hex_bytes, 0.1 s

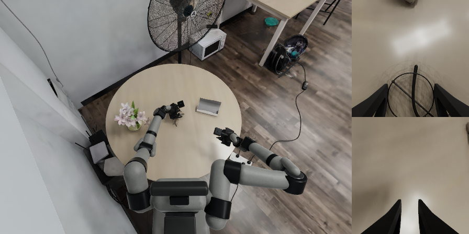R 248 1100 468, -48 78 40, 35 -25 90, 19. L 1 1178 686, 62 76 17, 25 0 -97, 51. Camera 1201, -2 87 49, 100 2 0

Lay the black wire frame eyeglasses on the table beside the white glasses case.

800800800800800800C818297FB7C480080080077B
